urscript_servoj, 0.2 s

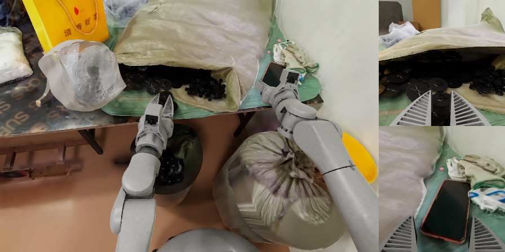R joints -14 4 -2 -51 7 -27 -25, 827 -282 28, 80 -30 -52, -31 -95 6, 90. L joints 42 4 5 -83 -2 17 -8, 753 152 46, 94 -20 -29, -21 -98 0, 28. Camera 340 158 601, 47 -14 -87, -10 -99 10
servoj([-0.2424, 0.0730, -0.0315, -0.8903, 0.1202, -0.4768, -0.4326]) # right
rq_move(63) # right
servoj([0.7302, 0.0625, 0.0831, -1.4404, -0.0332, 0.3028, -0.1322]) # left
rq_move(195) # left

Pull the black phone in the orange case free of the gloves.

servoj([-0.2289, 0.0713, -0.0312, -0.8563, 0.1200, -0.4560, -0.4293]) # right
rq_move(59) # right
servoj([0.7102, 0.0598, 0.0845, -1.4215, -0.0331, 0.3108, -0.1322]) # left
rq_move(194) # left
